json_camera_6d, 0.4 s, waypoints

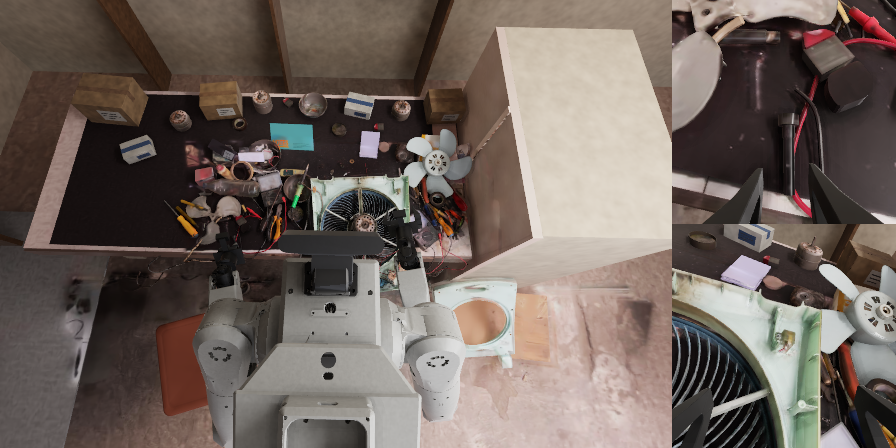R 240 -48 1251, 0 -78 63, 96 -18 -22, 89. L -403 88 1306, -14 -44 89, 98 -18 6, 28. Camera 1304, 1 -32 -95
{"right": {"position": [0.240, -0.048, 1.251], "rotation": [-0.287, -0.601, -0.746, 0.958, -0.184, -0.221], "gripper": 0.089}, "left": {"position": [-0.403, 0.088, 1.306], "rotation": [-0.135, -0.881, -0.454, 0.981, -0.183, 0.064], "gripper": 0.028}}

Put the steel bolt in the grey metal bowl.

{"right": {"position": [0.241, -0.049, 1.249], "rotation": [-0.287, -0.601, -0.746, 0.958, -0.184, -0.221], "gripper": 0.089}, "left": {"position": [-0.405, 0.073, 1.329], "rotation": [-0.129, -0.880, -0.458, 0.983, -0.175, 0.059], "gripper": 0.028}}
